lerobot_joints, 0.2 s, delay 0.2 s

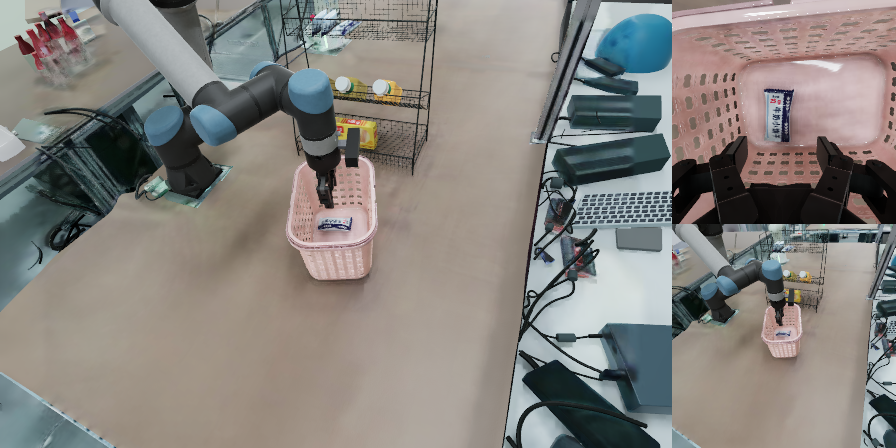R joints -201 -78 106 -115 -86 -40, 541 -47 153, -3 8 -100, 32 -94 -9, 62. Camera 883 -595 763, -35 56 -75, 90 42 -11
{"j1.pos": -201.1, "j2.pos": -77.6, "j3.pos": 105.6, "j4.pos": -114.5, "j5.pos": -86.3, "j6.pos": -40.2, "grip.pos": 73}

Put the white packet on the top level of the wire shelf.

{"j1.pos": -199.9, "j2.pos": -70.3, "j3.pos": 114.0, "j4.pos": -130.4, "j5.pos": -86.1, "j6.pos": -38.0, "grip.pos": 72}
